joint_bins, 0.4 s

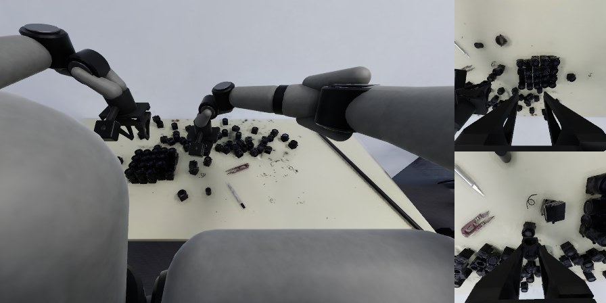R joints -69 -5 -72 -59 -24 -26 -75, 493 143 71, 0 1 -100, 14 99 1, 25. L joints -60 74 -44 -94 -16 -82 -78, 422 319 204, 0 0 -100, 0 100 0, 44. Torso joints 520. Base. Camera 64 62 510, 69 0 -72, 0 -100 0

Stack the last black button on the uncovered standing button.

130 129 125 125 127 131 130 62 128 128 128 128 128 128 128 126 128 128 128 128
